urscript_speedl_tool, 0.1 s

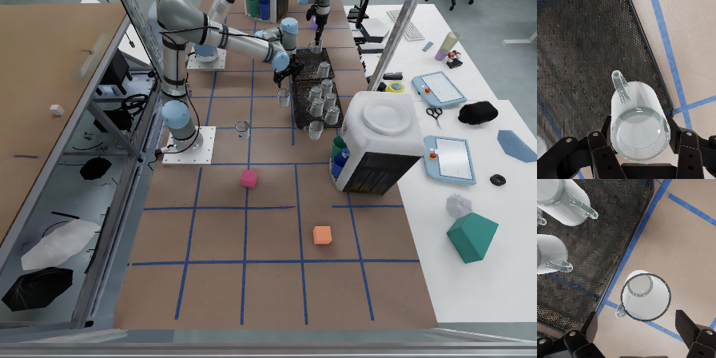R 83 871 1064, 0 100 -1, -88 0 -47, 87. L 310 908 1526, 1 100 0, 33 -1 94, 60. Camera 1004, -2 88 48, 100 2 0

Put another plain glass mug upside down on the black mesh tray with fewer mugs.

speedl(in_tool([0.005, 0.011, 0.006, 0.00, 0.00, 0.00]), a=5) # right
rq_move(1) # right
speedl(in_tool([0.000, 0.000, 0.011, 0.00, 0.00, 0.00]), a=5) # left
rq_move(195) # left
